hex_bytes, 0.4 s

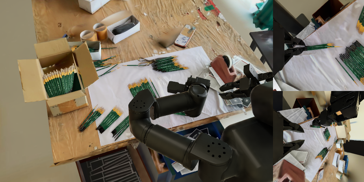R 417 1025 744, -74 64 21, 27 0 96, 31. L 258 1107 679, 0 100 0, 32 0 95, 4. Camera 1149, 0 81 59, 100 0 0

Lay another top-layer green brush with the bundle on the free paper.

800800800800800800A956BC8318778077F76C1FFF
